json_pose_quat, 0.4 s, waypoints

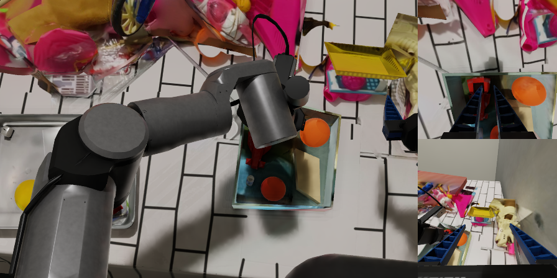R 438 -230 236, 80 10 -59, 13 -99 1, 101. L 446 -16 35, 24 -16 -96, -15 -98 12, 23. Camera 125 85 1005, 27 3 -96, 10 -100 0
{"right": {"position": [0.438, -0.230, 0.236], "rotation": [0.025, -0.891, -0.058, -0.450], "gripper": 0.101}, "left": {"position": [0.446, -0.016, 0.035], "rotation": [0.071, 0.987, -0.069, 0.128], "gripper": 0.023}}

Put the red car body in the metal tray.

{"left": {"position": [0.447, -0.015, 0.022], "rotation": [0.068, 0.986, -0.069, 0.134], "gripper": 0.024}}
